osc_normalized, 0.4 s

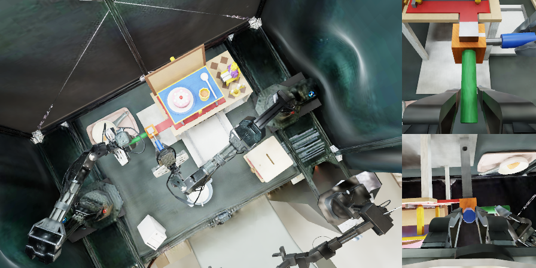R 75 93 198, 92 6 -40, -4 100 6, 19. L 148 170 197, 2 -70 -71, -100 -2 0, 18. Camera -109 9 1459, 12 -7 -99, -48 -88 0

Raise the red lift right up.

[0.018, 0.006, -0.003, 0.003, -0.003, 0.003, 0.80, -0.003, 0.004, -0.001, 0.000, 0.000, 0.000, 0.60]
